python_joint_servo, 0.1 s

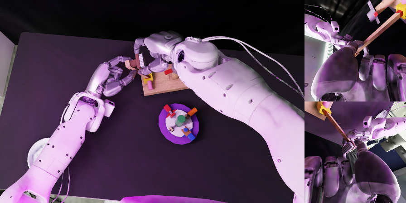R joints 113 -4 -45 63 -36 -3 6, 550 117 221, -13 46 -88, -95 -30 -1, 50, tips -53 -66 201, -49 -127 201, -24 -78 97, -4 -79 90, 16 -86 80. L joints 28 -36 54 78 -69 -11 17, 547 142 172, 36 -93 -9, 93 37 -5, 8, tips -39 91 190, -40 109 191, -24 82 99, -5 83 92, 16 87 82. Camera 238 50 953, 26 3 -97, 11 -99 0
right.servo_j([1.977, -0.065, -0.779, 1.100, -0.631, -0.047, 0.097])
right.gripper.move(0.050)
right.move_thumb(-0.053, -0.066, 0.201)
right.move_index(-0.049, -0.127, 0.201)
right.move_middle(-0.024, -0.078, 0.097)
right.move_ring(-0.004, -0.079, 0.090)
right.move_little(0.016, -0.086, 0.080)
left.servo_j([0.492, -0.636, 0.938, 1.363, -1.196, -0.192, 0.297])
left.gripper.move(0.008)
left.move_thumb(-0.039, 0.091, 0.190)
left.move_index(-0.040, 0.109, 0.191)
left.move_middle(-0.024, 0.082, 0.099)
left.move_ring(-0.005, 0.083, 0.092)
left.move_little(0.016, 0.087, 0.082)

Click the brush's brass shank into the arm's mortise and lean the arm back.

right.servo_j([1.975, -0.064, -0.780, 1.096, -0.633, -0.046, 0.101])
right.gripper.move(0.055)
right.move_thumb(-0.053, -0.065, 0.201)
right.move_index(-0.049, -0.128, 0.201)
left.gripper.move(0.000)
left.move_index(-0.040, 0.108, 0.191)
